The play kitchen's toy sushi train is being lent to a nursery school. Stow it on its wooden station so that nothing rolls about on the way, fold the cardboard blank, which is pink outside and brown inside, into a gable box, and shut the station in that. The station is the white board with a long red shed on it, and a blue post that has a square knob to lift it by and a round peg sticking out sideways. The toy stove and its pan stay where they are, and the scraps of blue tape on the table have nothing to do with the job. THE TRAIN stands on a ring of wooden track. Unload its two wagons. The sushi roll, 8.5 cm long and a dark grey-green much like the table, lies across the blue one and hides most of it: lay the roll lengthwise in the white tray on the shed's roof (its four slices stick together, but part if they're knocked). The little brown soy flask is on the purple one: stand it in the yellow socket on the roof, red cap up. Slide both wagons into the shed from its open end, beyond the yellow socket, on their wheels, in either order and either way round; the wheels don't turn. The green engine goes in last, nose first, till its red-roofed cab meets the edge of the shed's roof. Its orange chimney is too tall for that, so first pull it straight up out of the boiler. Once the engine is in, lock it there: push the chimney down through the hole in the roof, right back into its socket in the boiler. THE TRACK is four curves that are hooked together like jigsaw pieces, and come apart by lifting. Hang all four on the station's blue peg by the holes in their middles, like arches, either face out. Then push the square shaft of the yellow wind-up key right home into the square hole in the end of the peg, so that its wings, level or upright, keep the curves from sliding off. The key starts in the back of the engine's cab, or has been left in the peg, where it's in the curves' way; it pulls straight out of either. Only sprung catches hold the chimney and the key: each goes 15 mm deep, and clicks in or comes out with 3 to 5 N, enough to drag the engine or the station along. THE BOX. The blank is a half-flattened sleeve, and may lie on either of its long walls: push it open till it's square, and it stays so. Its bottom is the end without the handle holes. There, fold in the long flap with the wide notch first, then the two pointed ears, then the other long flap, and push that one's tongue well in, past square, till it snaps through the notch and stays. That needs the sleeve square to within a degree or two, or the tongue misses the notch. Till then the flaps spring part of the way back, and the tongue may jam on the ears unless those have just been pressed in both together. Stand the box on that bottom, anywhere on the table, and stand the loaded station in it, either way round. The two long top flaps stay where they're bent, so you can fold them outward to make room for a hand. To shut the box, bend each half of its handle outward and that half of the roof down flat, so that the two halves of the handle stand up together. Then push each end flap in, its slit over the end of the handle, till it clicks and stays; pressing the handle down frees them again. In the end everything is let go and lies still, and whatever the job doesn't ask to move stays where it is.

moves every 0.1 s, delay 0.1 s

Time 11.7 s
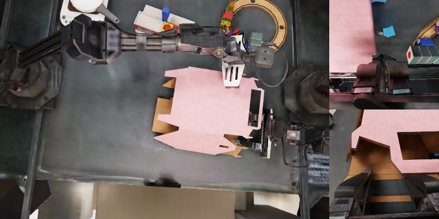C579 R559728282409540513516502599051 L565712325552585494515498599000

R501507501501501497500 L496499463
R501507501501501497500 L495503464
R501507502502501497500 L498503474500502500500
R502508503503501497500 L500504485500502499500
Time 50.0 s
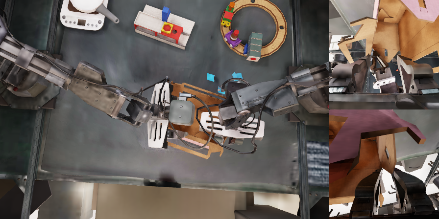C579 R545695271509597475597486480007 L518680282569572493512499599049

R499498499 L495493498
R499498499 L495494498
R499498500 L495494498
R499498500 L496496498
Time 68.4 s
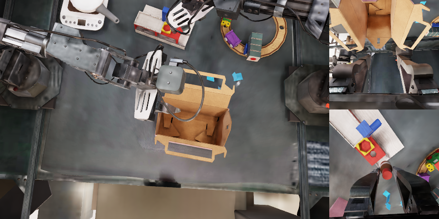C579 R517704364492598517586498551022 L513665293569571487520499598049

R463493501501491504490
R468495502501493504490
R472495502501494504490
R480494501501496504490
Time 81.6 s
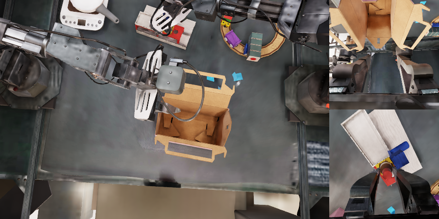C579 R505713366488598516579500561022 L513664293569571487520499598049

R502502498500499499490
R502502498500500499514
R502501498500500499514
R501500499500500499510
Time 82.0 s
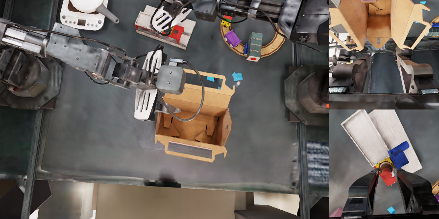C579 R505713366488598516579500561029 L513664293569571487520499598049

hold
hold
hold
hold
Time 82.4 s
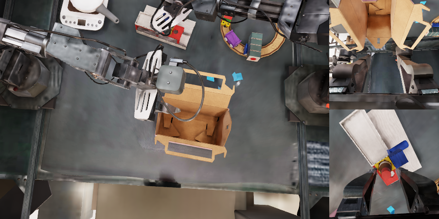C579 R506713366489598516579499561035 L513664293569571487520499598049

R500482495
R500464491500499501500
R498453492501499503500
R496448494502500506500
R511466497502506505505
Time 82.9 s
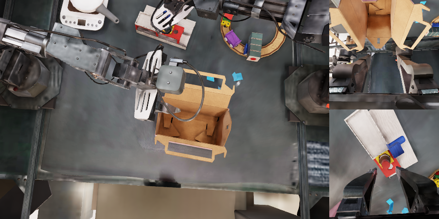C579 R507705364490598516579498561035 L513664293569571487520499598049

R527484499502512504505
R529494500502511502500
R533498499502510501508
R537499496501512501507
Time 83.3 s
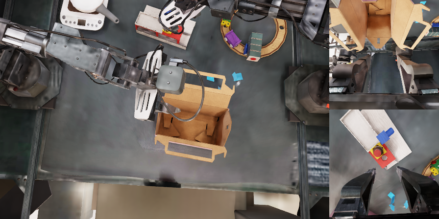C579 R513700362489598519586500551041 L513664293569571487520499598049

R542498496501514501500
R530498499501509500500
R530499499501509500507
R536501498501511500507
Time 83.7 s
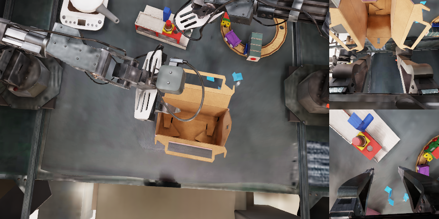C579 R525701360491597521592500539047 L513664293569571487520499598049

R542501497501514500500
R531501499501510500500
R532501499501510500507
R538503497500511500507
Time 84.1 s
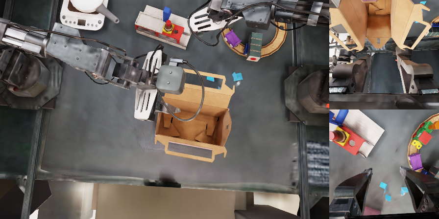C579 R536701358494597523597500526054 L513664293569571487520499598049

R544503496501513500500
R532503498501509499500
R532504497501509499500
R538505496501512499500
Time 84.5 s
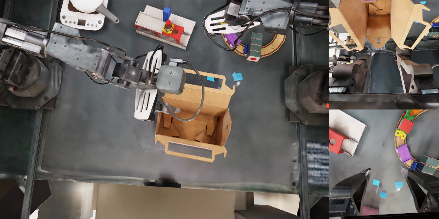C579 R547702356497597524599500513058 L513664293569571487520499598049

R544505496501514499500
R532505498501509499500
R533506497501509499500
R535506496501510500500
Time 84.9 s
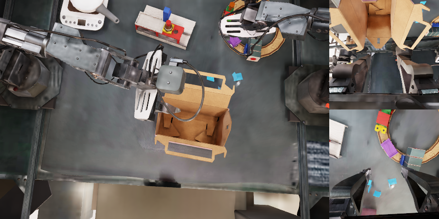C579 R559702354499597525600501499058 L513664293569571487520499598049

R536506496501511500500
R531506498501509499500
R526510498500507498500
R521512499499504497500
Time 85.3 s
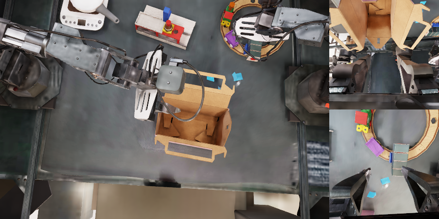C579 R568703352500596527599503488058 L513664293569571487520499598049

R517513499499503497500
R515512499499503497500
R513511499499502497500
R513510500500502498500
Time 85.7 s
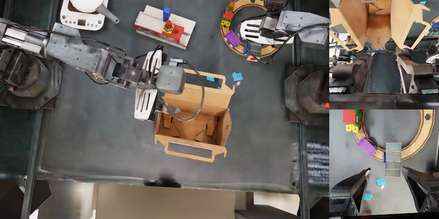C579 R572706351502597526599502484058 L513664293569571487520499598049

R512510499500502498500
R512510499499502497500
R511509499499502497500
R508507500499502498500
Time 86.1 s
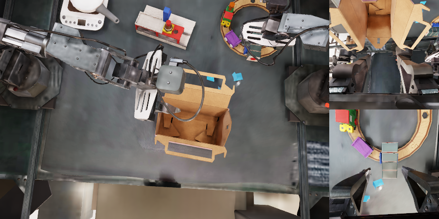C579 R575707350503597526599502483058 L513664293569571487520499598049

R507506500
R506505500
R506505500
R506505500
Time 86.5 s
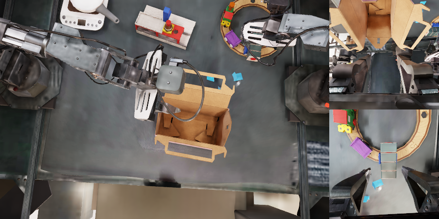C579 R575708350503597526598502482058 L513664293569571487520499598049

R505504500
R503503500
R502502500
R501502500
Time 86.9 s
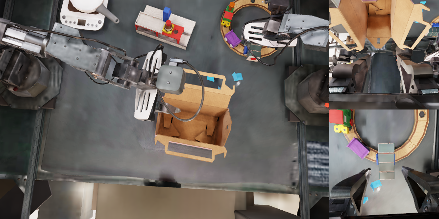C579 R576709350504597525598501481058 L513664293569571487520499598049

hold
hold
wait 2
R498511504500499500500
R498522508
